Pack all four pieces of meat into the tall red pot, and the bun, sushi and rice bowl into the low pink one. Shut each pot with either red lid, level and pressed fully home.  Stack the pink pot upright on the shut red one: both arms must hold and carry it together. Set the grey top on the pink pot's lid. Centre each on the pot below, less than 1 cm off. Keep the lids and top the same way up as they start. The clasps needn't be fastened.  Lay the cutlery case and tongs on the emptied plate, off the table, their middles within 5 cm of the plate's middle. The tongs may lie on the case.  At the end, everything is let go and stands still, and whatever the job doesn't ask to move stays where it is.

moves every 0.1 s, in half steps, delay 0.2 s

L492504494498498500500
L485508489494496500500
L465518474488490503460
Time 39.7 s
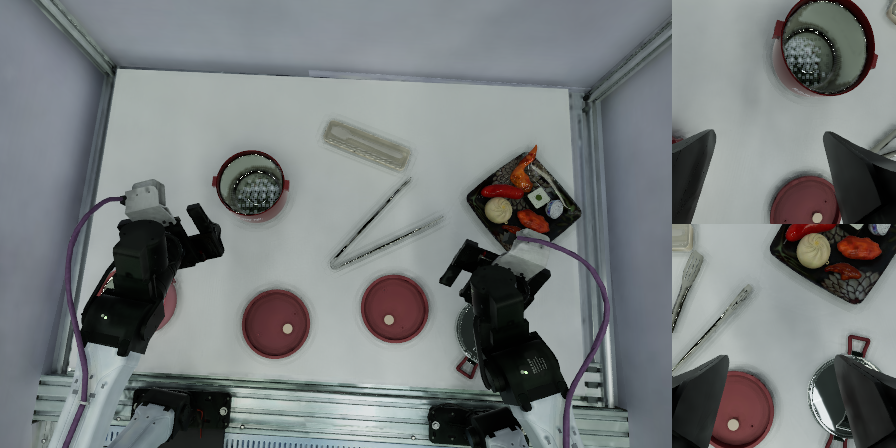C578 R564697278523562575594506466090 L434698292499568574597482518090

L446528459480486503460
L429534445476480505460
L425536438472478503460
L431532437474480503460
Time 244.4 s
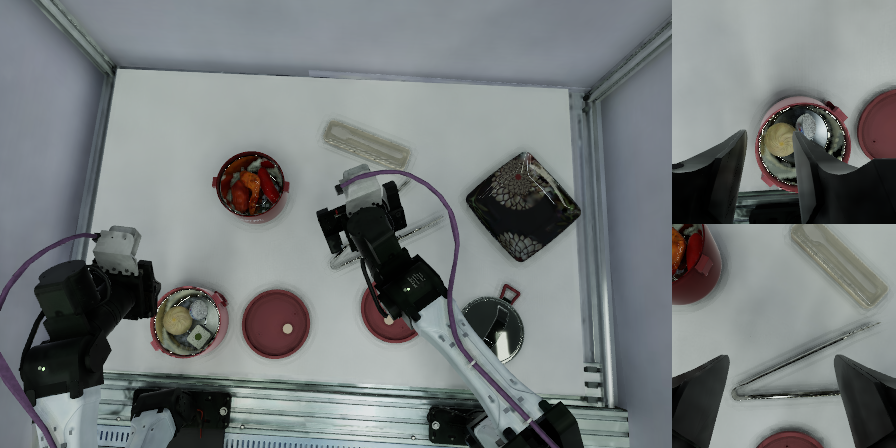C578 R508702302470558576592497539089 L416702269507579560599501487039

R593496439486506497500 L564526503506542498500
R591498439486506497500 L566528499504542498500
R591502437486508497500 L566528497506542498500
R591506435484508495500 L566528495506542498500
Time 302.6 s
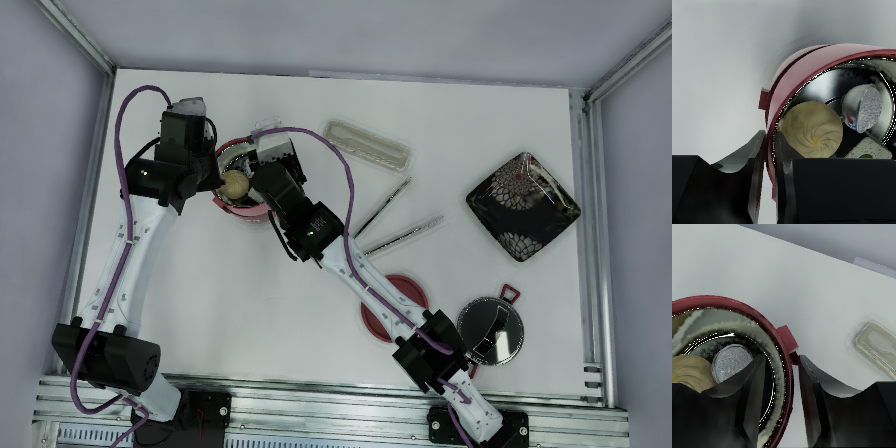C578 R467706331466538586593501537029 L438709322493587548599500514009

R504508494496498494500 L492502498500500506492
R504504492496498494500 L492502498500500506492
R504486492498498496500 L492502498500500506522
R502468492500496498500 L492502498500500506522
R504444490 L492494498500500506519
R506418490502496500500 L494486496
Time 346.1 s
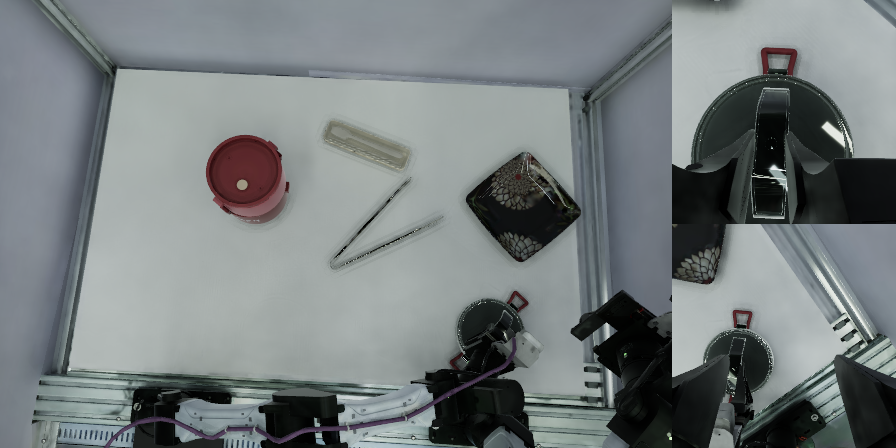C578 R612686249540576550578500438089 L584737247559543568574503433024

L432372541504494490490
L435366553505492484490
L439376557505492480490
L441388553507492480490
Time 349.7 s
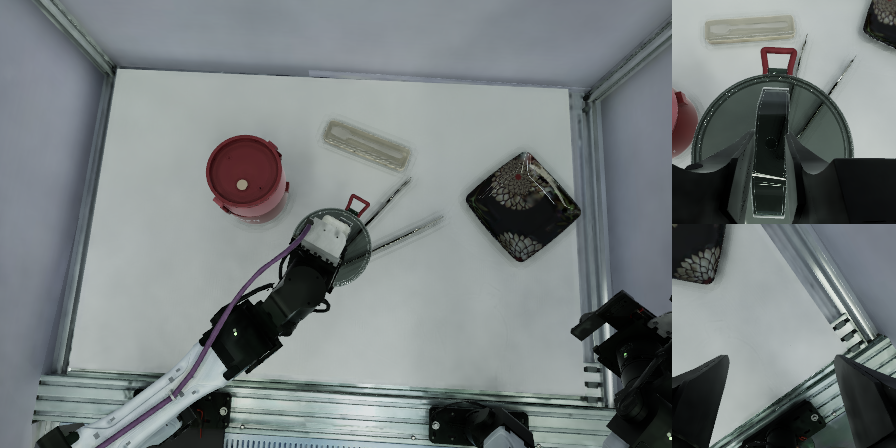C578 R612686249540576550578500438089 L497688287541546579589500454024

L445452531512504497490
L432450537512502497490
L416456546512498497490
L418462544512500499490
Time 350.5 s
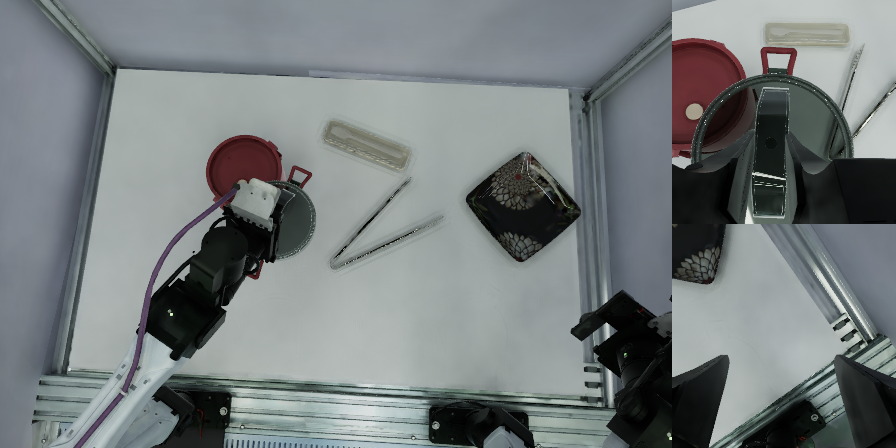C578 R612686249540576550578500438089 L472685299534547582593499462024

L463468530518508499490
L475462527520508497490
L479460527520508497490
L479458529522506497490
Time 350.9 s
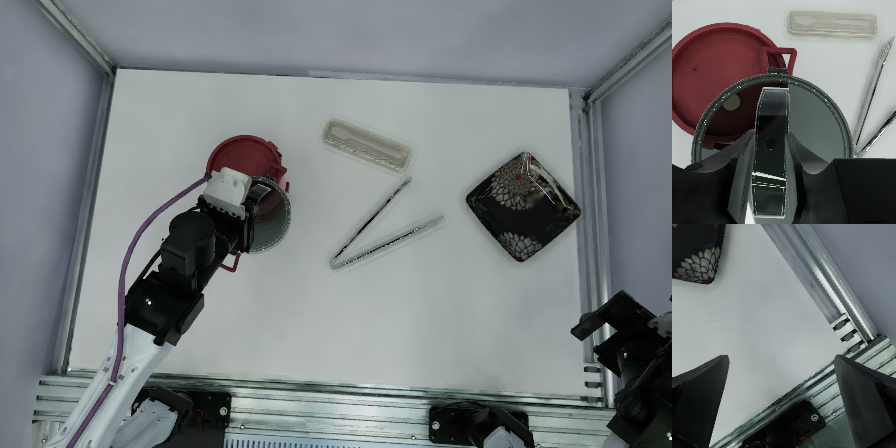C578 R612686249540576550578500438089 L462689302531550581593499464024

L479456529522506497490
L485456527522506499490
L489456525522506499490
L491456524522506499490
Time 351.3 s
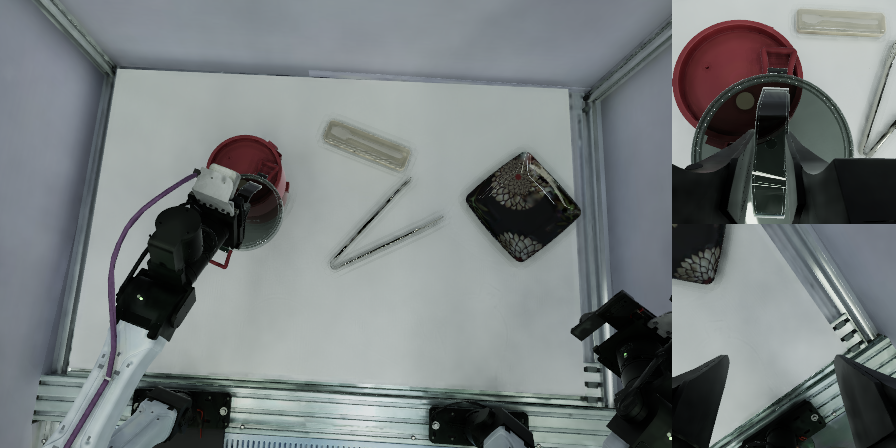C578 R612686249540576550578500438089 L457690304532550581594498465024

L489458525520504499490
L485458525520504499490
L491458524520504499490
L495458522520506499490
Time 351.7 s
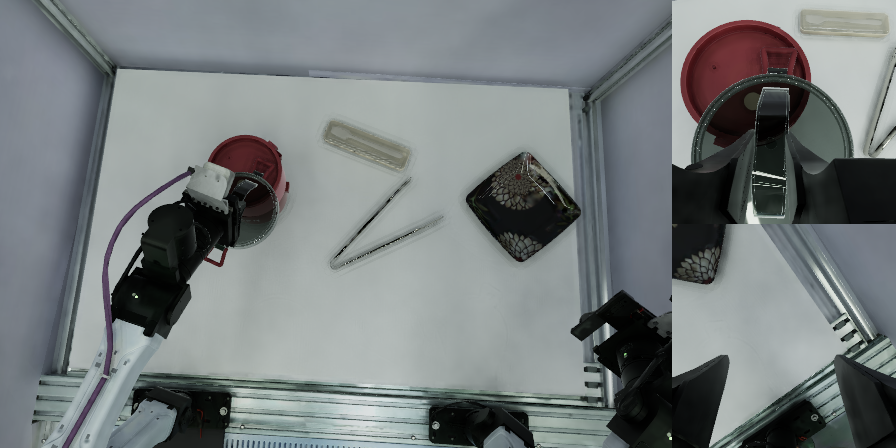C578 R612686249540576550578500438089 L456690305532549581594498465024

L501458520520506499490
L503458520520506499490
L501458520520504499490
L501458520520504501490
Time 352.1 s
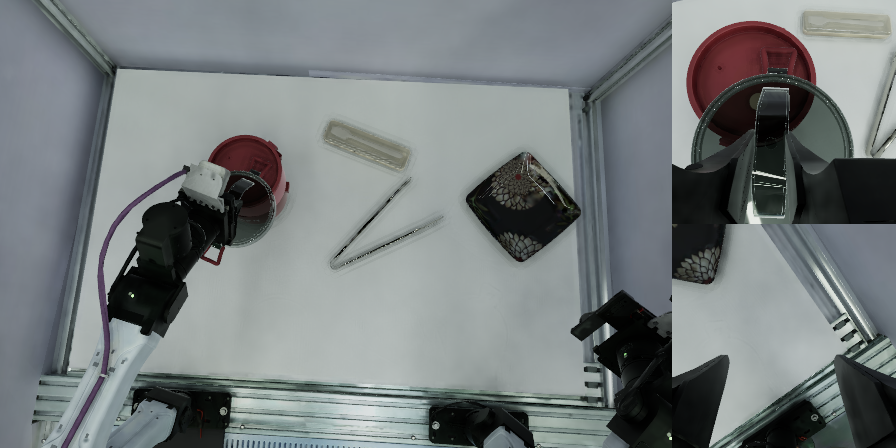C578 R612686249540576550578500438089 L454690305532549581593498465024

L501458520520504501490
L501460520520504501490
L501458520520504499490
L501460520520504499490
L501458520520504499490
L501458518520504499490
L501458518520504499490
L501458518518504499490
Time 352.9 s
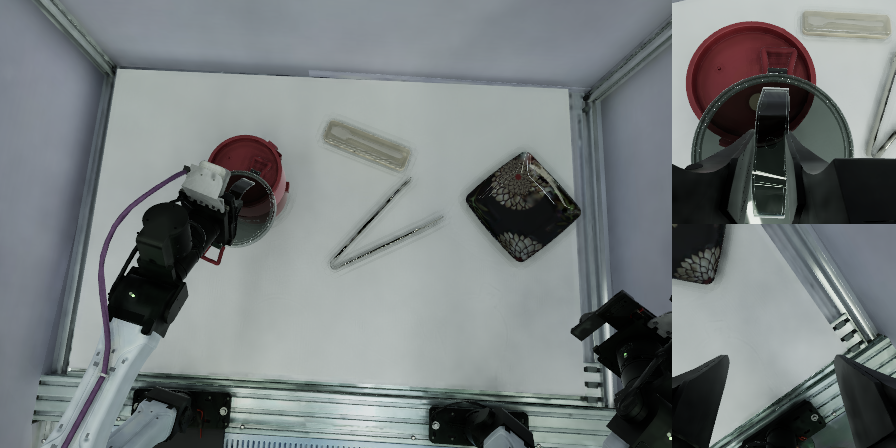C578 R612686249540576550578500438089 L455690305532549581593498464024

L500500500500500500490
L500500500
hold
L500490506
L500486508
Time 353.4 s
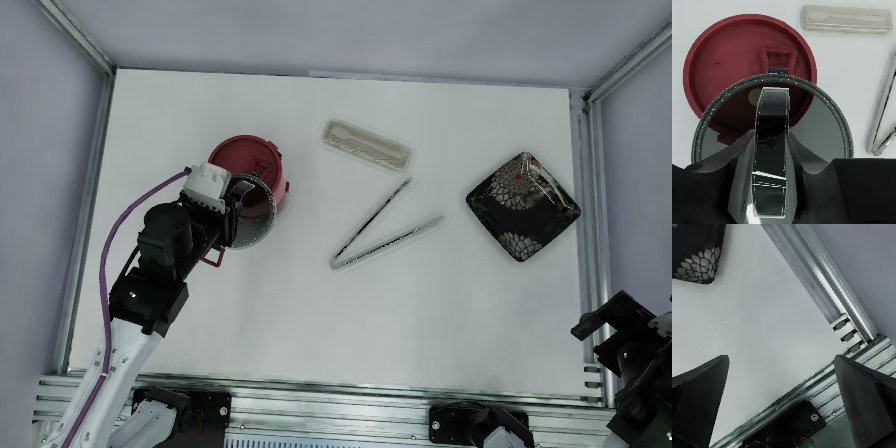C578 R612686249540576550578500438089 L454692304532551580593497465024

L500486508506500500490
L500480510508500500490
L501472514512502499490
L501468516514502499490
L503468514514502499490
L503468514514502499490
L501468514514502499490
L503468514514502499490
L501468514514502499490
L503468514514502499490
L503468514514502499490
L503468514514502499490
L503468514514502499490
L503468514514502499490
L503468514514502499490
L501470514512502499490
L501474512510502500490
L500478508508502500490
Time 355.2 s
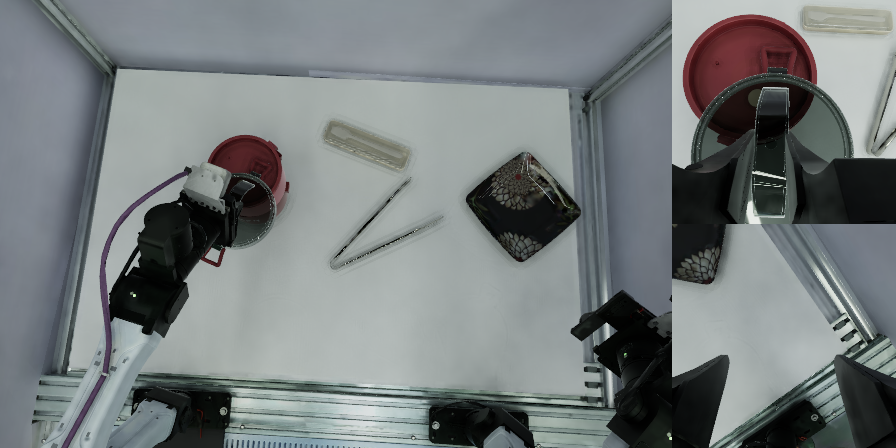C578 R612686249540576550578500438089 L454691305532550581593498464024

L500480506506502500490
L500480506506502500490
L500482506
L500482506
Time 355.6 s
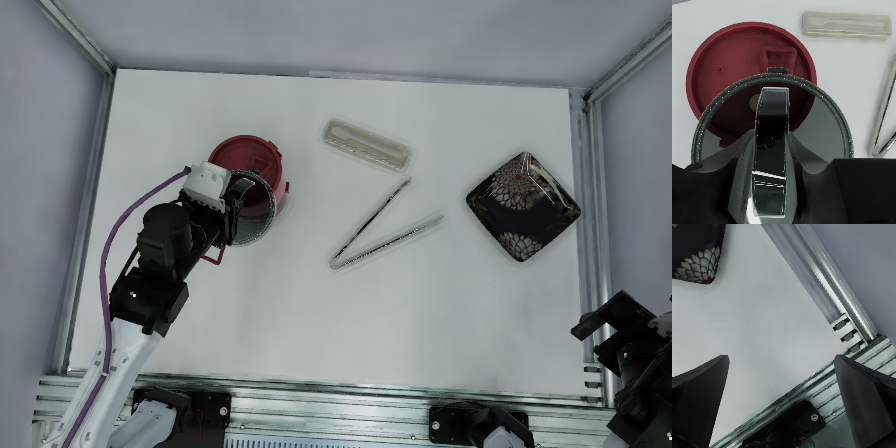C578 R612686249540576550578500438089 L455690306532548581593499464024

L500482506
L500482504
L500482504
L500482504
L500482504
L500482504
L500482504
L500484504
L500484504
L500490504
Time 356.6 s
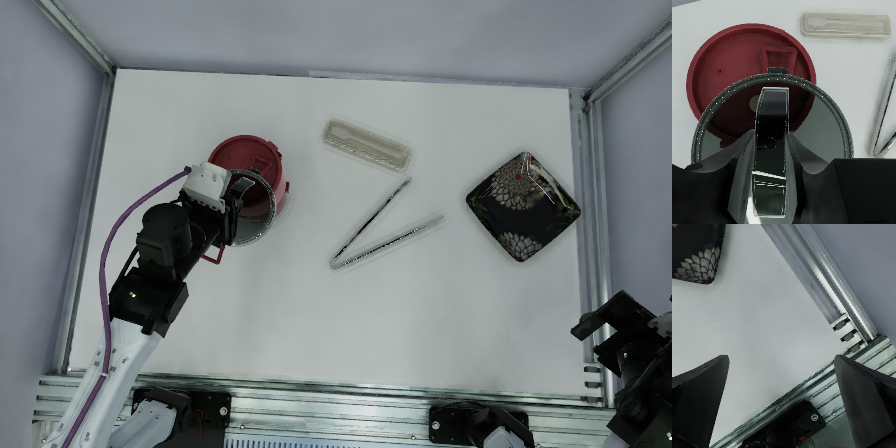C578 R612686249540576550578500438089 L455690306533548582593499463024

L500494502
hold
hold
hold
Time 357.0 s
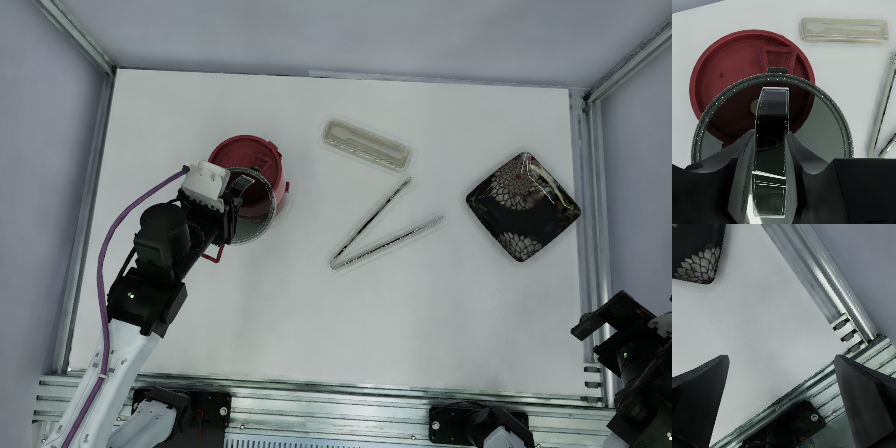C578 R612686249540576550578500438089 L455688306533547582593499463024

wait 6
L498494504502500500490
L500482510508500500490
L501476512510500500490
L500480510510502500490
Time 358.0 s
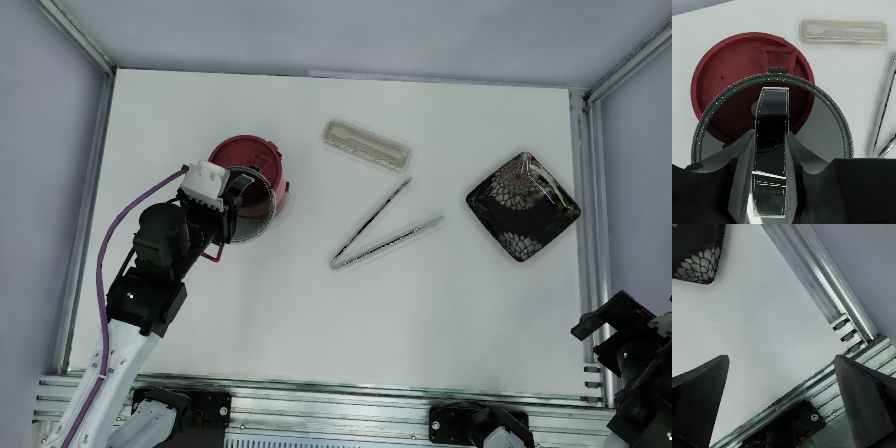C578 R612686249540576550578500438089 L455688306533546582593499463024

L500486508506502500490
L500494504
hold
hold
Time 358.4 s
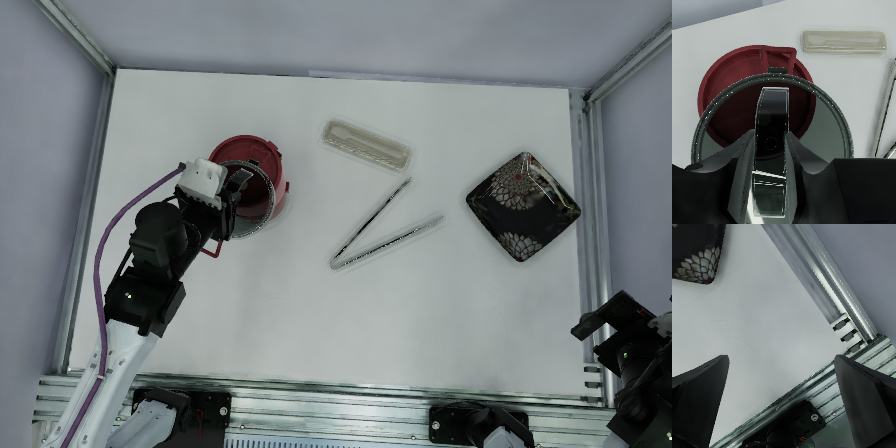C578 R612686249540576550578500438089 L455685308533543584593500463024

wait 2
L502500506
L503502512
L501504530
L502508544
L505518564
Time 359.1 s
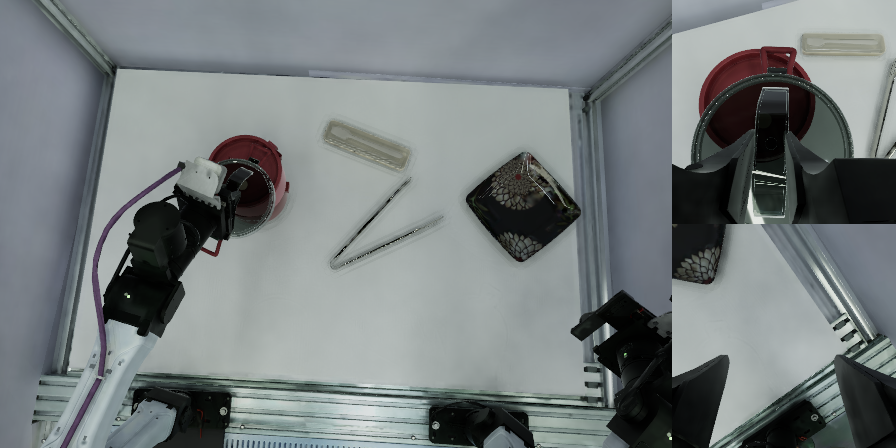C578 R612686249540576550578500438089 L455684308534541584593501462024

L505526570
L507524554
L504524548
L504524540
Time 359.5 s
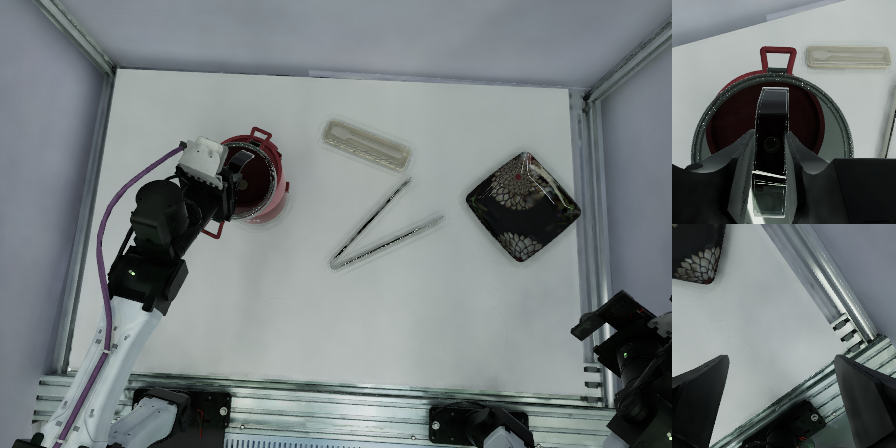C578 R612686249540576550578500438089 L455684317534541585593501463024

L504522536
L503532530
L503538520
L503536518
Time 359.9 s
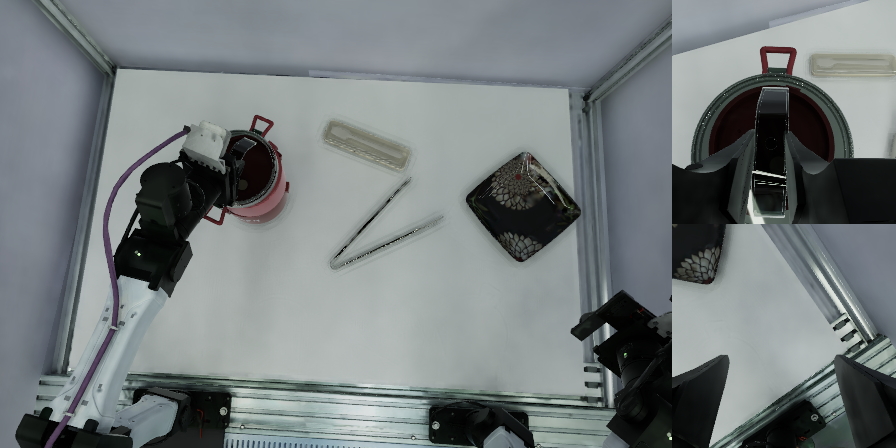C578 R612686249540576550578500438089 L456685322534541585593501463024

L503538512
L500544508
L500550502
L500554500492500502490
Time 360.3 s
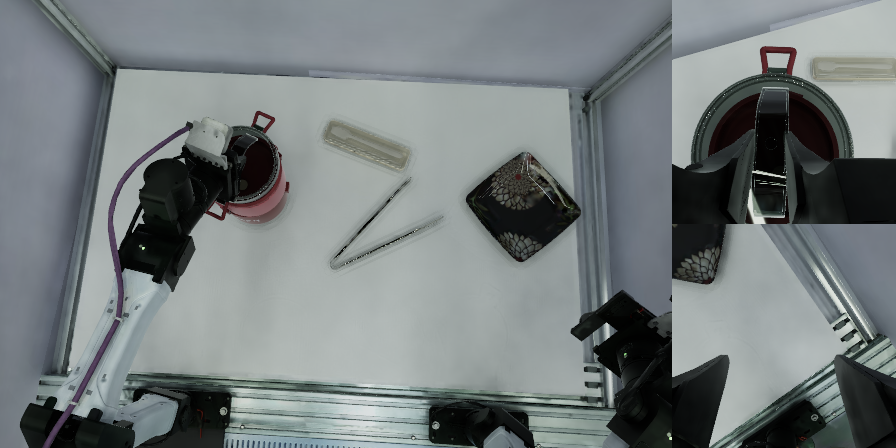C578 R612686249540576550578500438089 L456686325534539585593501462024

L498562496490500502490
L498566494488498503490
L498564494488498503490
L498560494488498503490
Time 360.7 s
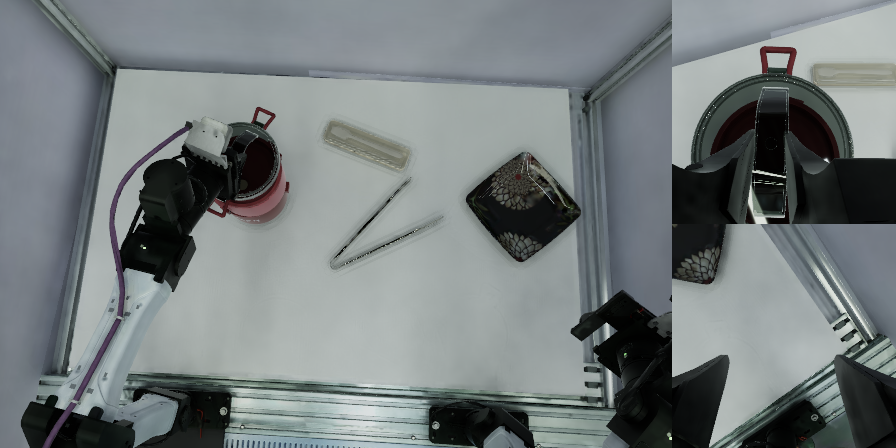C578 R612686249540576550578500438089 L456686326535537586593501462024

L498554496488500503490
L498554494488498503490
L498556494486498503490
L498556494486498503490
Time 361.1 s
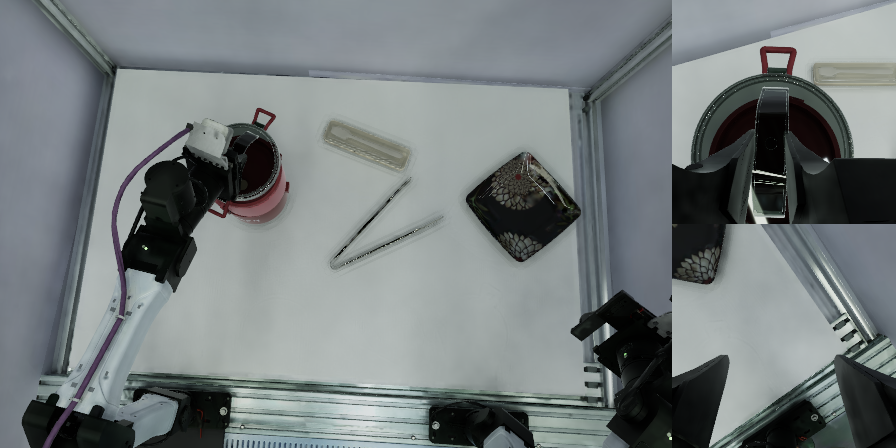C578 R612686249540576550578500438089 L456686326535537586593501462024

L498556494486500503490
L498556494486498503490
L498556494486498503490
L498556494486498503490
L498556494486498503490
L498556494486498503490
L498552494488498503490
L498538494492500502490
L498514496
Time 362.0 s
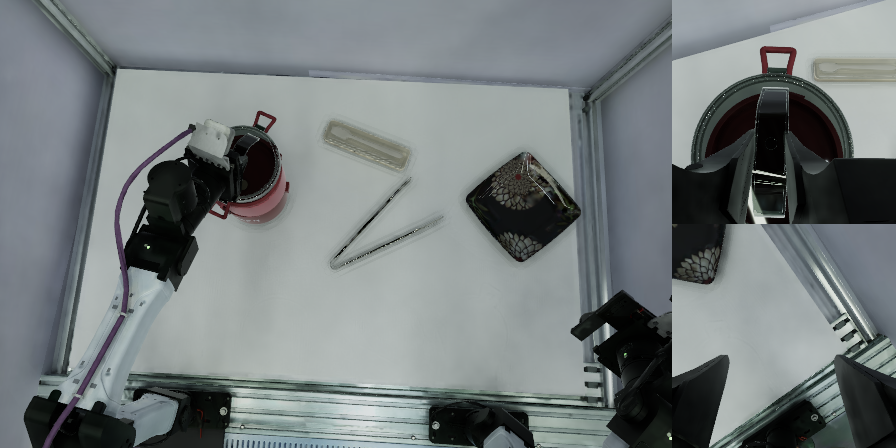C578 R612686249540576550578500438089 L456690325534539585593501462024

L498506498
L498506496
L498506496
L498506496
L498506496
L498506496
L498506496
L498506496
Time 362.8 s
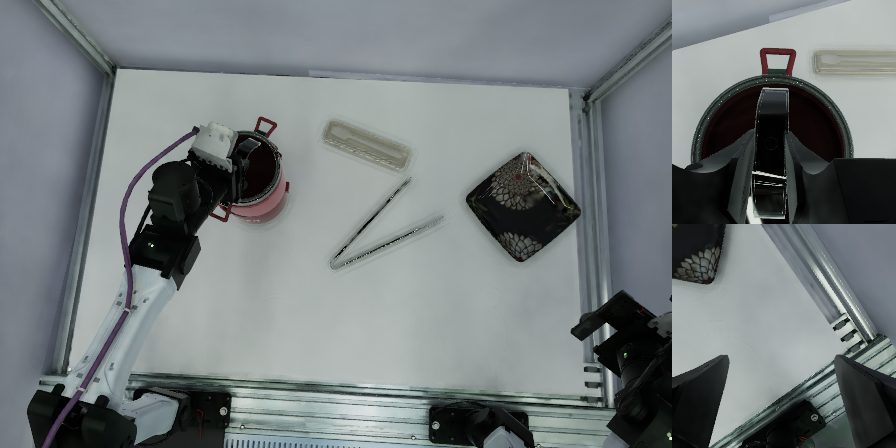C578 R612686249540576550578500438089 L456693325534541585593501462024

L498506496
L500504496
R494502506500496500500 L498504496496498500522
R491504510502492502500 L498504496496498500522
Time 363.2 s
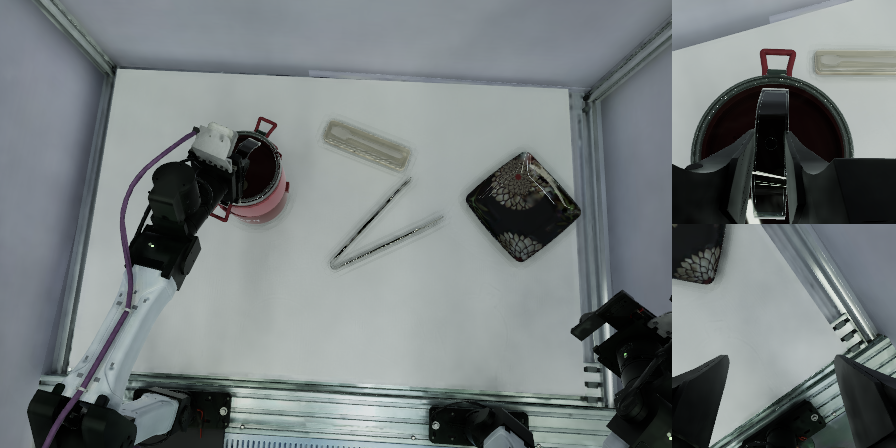C578 R612686249540576550578500438089 L456693325534540585593501462024

R477510525502484502500 L500498496496500500521
R466514538504476502500 L500492496
R449522557506464502500 L500478496
R441526569508456502500 L500460498
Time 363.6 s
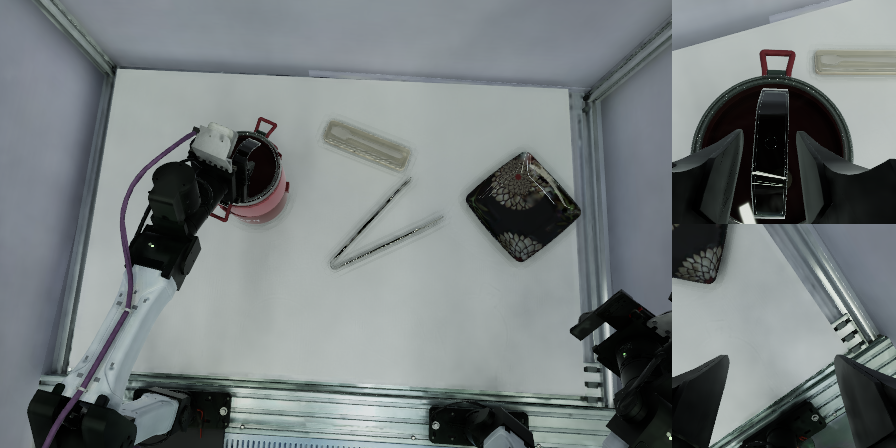C578 R611686250539576551580500440089 L456693325534541585593501462045

R455520556510464502500 L500454500
R453518562512464501500 L498430502
R451518566512462501500 L496420498502498500500
R451518562510464500500 L496424496
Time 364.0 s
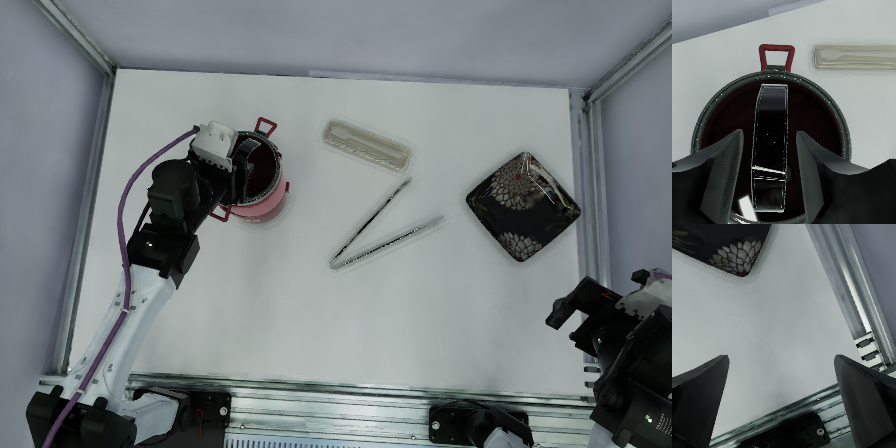C578 R603690257528576559589502455089 L456692325534543584593501462045

R445522569510460502500 L485422485502496500500
R445522571510462502500 L473430471498492500500
R447520567510464502500 L466436466496492500500
R443522569512462501500 L452430456498488500540
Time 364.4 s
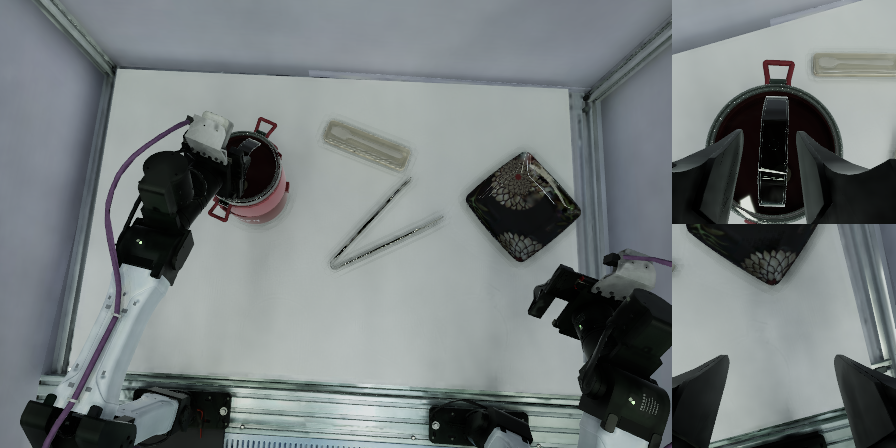C578 R596692265517574565595504470089 L455686325533544583593500463045

R441522571512462501500 L441434445496484500540
R441520569512462501500 L441446441494484500534
R439520571512462503500 L435458435492480502506
R439520571514464503500 L433472431490480502500
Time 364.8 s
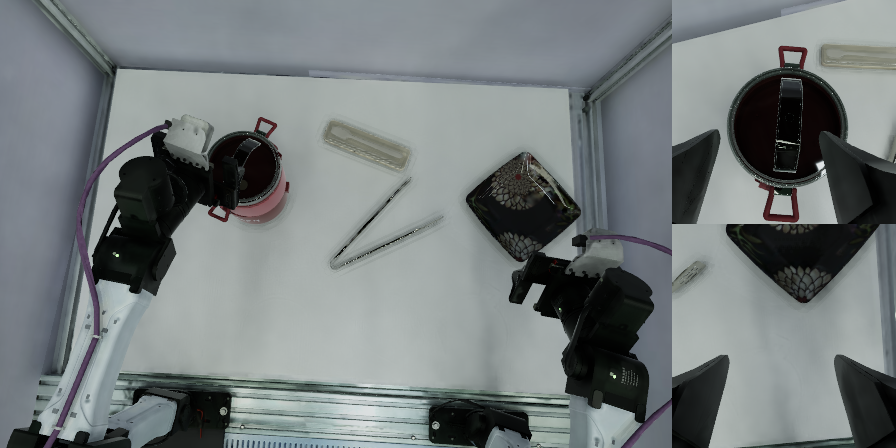C578 R588696273505572569599505487089 L448680319529547584594500467085

R437520571514464503500 L428482427488478503500
R449514557512470503500 L445492443488482501500
R447516557512470503500 L445506439486480501500
R445516559512470503500 L445518437482480501500
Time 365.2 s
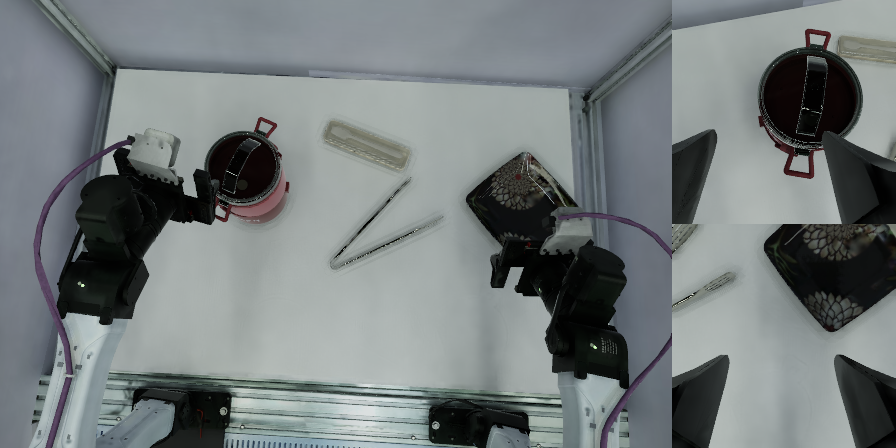C578 R580699282493570572600507503089 L438675311521548585597501476089

R433520567514466503500 L432524427480476499500
R445518555510472504500 L447512441484480499500
R447514557512472503500 L447510439486478499500
R445508561514470503500 L447514437486476499500
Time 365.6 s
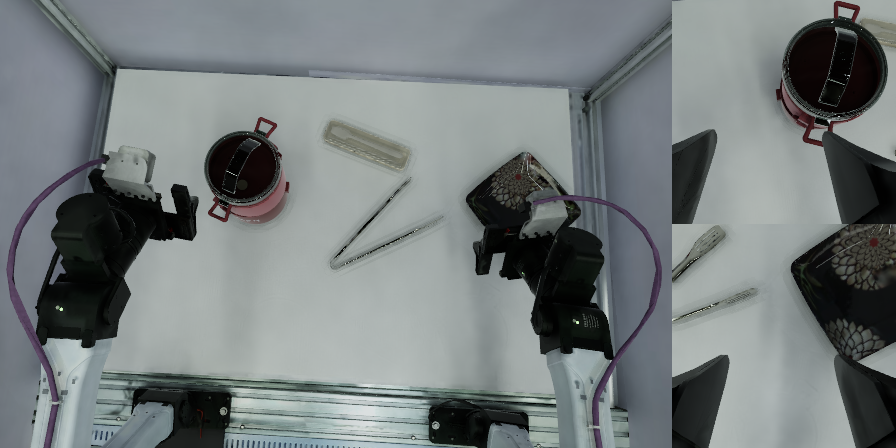C578 R573703290483567572598508515089 L429676303513553584599501484089

R433508571516466505500 L434520427482472499500
R441502559516472505500 L447516439486476499500
R441490565520472505500 L449514438486476497500
R437482571522470505500 L447518437484474497500
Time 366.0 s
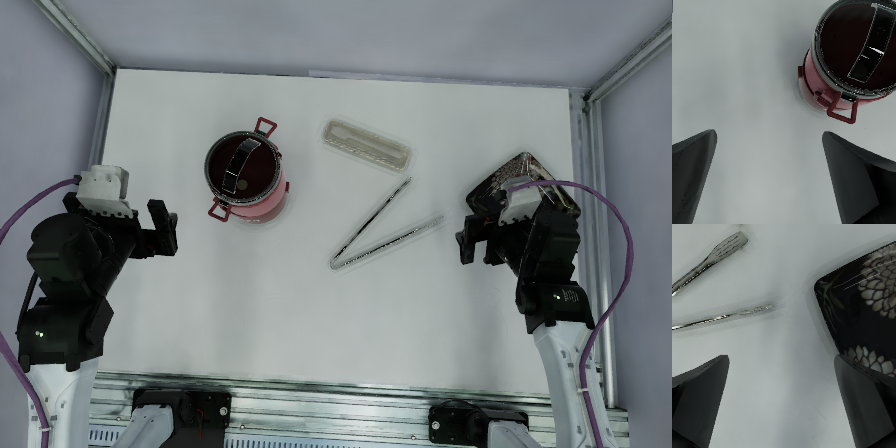C578 R566709297474567570596510526089 L420677295504557582600501495089

R428486584522466505500 L436522429482468497500
R422496586520464505500 L432522423482466497500
R420496584520464507500 L434522421482464495500
R422492580522466507500 L436522423482464495500
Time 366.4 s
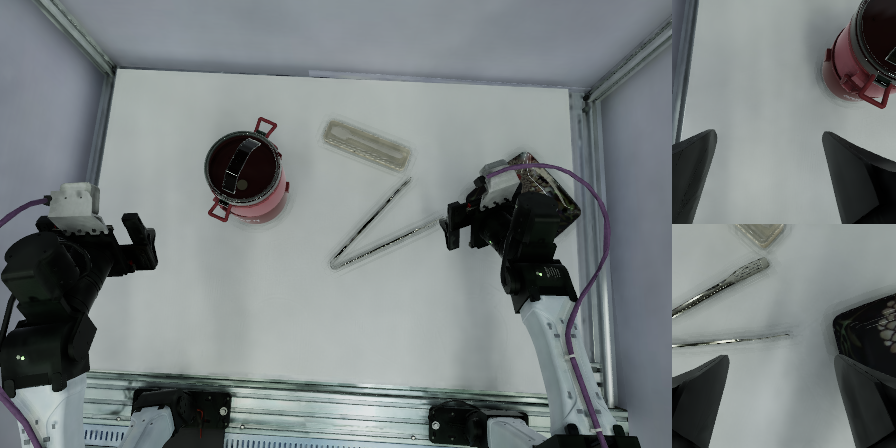C578 R559711305465563569592510538089 L411678287494561579600501507089

R420484582524466507500 L440522425482464495500
R420482582524466507500 L442524427482464495500
R420482580522466507500 L444524429484464493500
R420482580522468509500 L444522429484464493500
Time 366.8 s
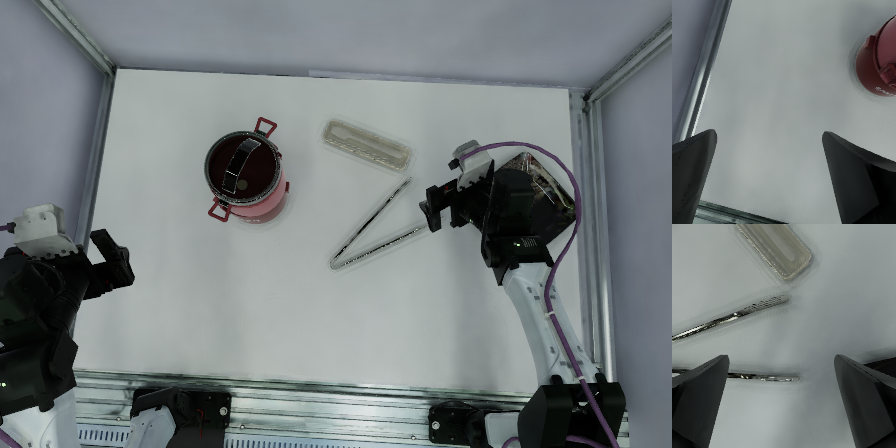C578 R549715316455560566586510550089 L400680278481565574597501525089

R418484576520468509500 L449520430484462493500
R419486572518468509500 L453520432484464493500
R417486572518468507500 L455518434486464493500
R417488570518468507500 L453516434488464493500
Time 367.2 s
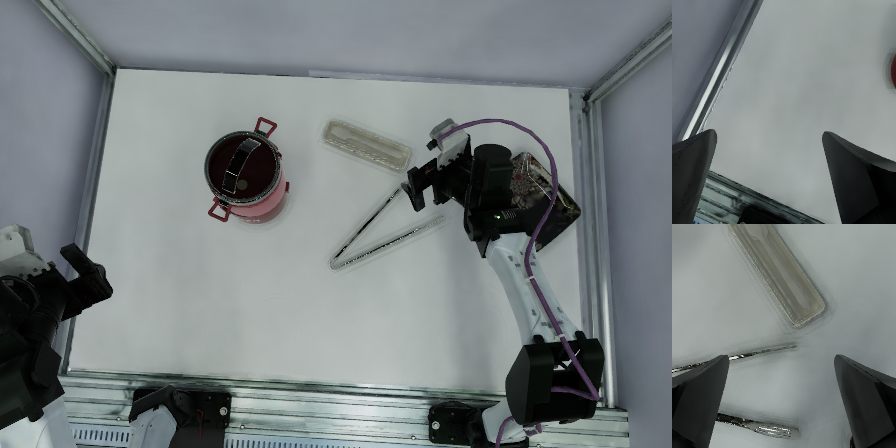C578 R540716327445554564579508561089 L390682269469569565591501542089

R419490566518468507500 L455514438488464493500
R419498564516468507500 L463514446490468492500
R419504562514468507500 L472514451490472492500
R423506558514470507500 L476512457490476492500
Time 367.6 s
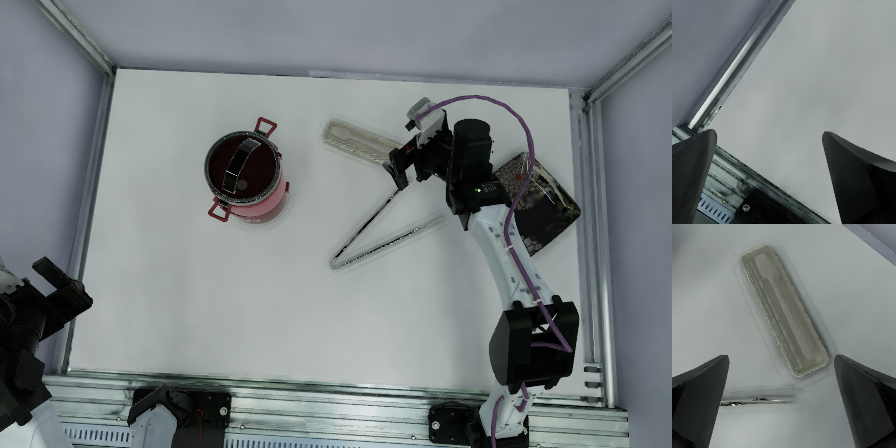C578 R530716339437549560571506570089 L381684260460573556582502557089

R430516543510472508500 L482510467492480492500
R439522529506474506500 L489510475492484492500
R447520521504478506500 L495508480494488492500
R457516516502480504500 L497504484494490494500
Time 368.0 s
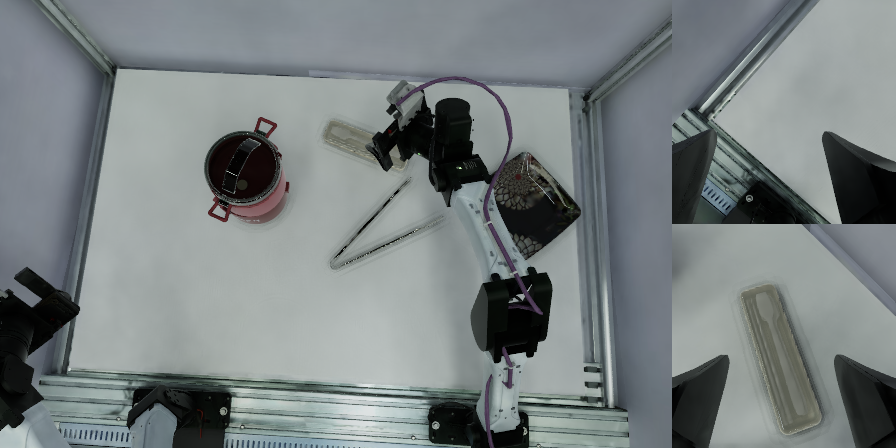C578 R521719350429542557563502577089 L377685255456575550576502565089

R462514508502484504500 L499502486496492494500
R466514504502486502500 L502502490496494496500
R470514497500486502500 L502500492496494496500
R472514499502488502500 L504500492496494496500
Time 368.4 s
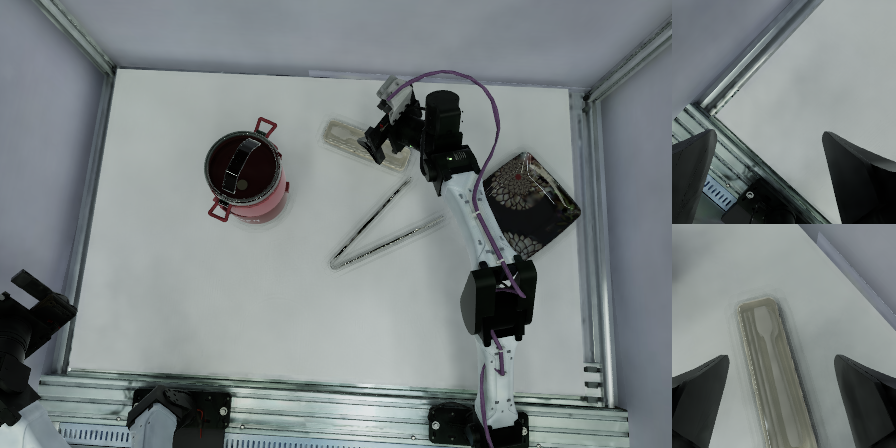C578 R517723354426541553559501581089 L376686254455576547574502567089

R472512499502488504500 L504500494498494496500
R478514495500490504500 L504500494498496496500
R478514495502490504500 L504498494498496496500
R480506495502490504500 L504500494498496496500
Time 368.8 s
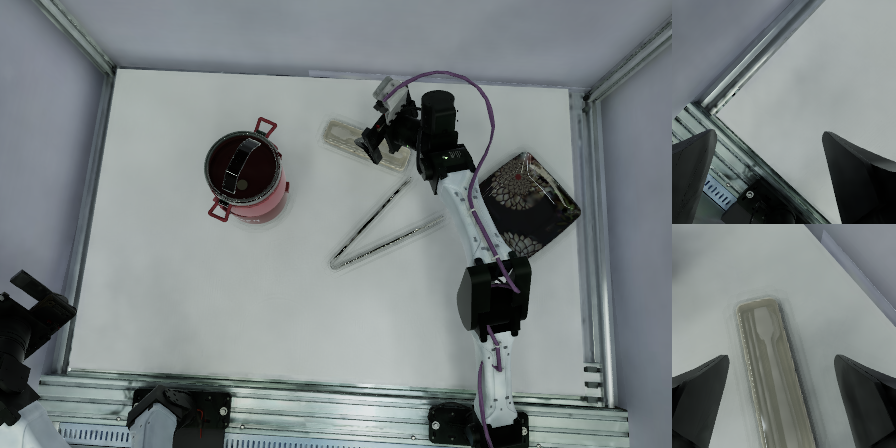C578 R516725355425541552558501582089 L376686254455576547574502567089

R480498497504490504500 L504500492496496496500
R480498497504490504500 L504500492496496496500
R480498497504492504500 L502500492496496496500
R480494497504492504500 L502500492496496496500
